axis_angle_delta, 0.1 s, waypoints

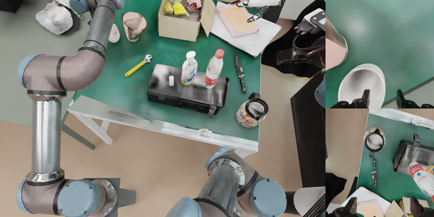R 375 -362 438, 49 0 -87, 1 100 1, 87. L 872 367 96, -1 0 -100, -74 68 1, 48. Camera 8 17 911, 41 2 -91, 0 -100 -2

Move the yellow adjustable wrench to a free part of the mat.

left position: -0.5 0.0 3.0; rotation: -0.61 -0.79 0.09 0.3; gripper: 4.7
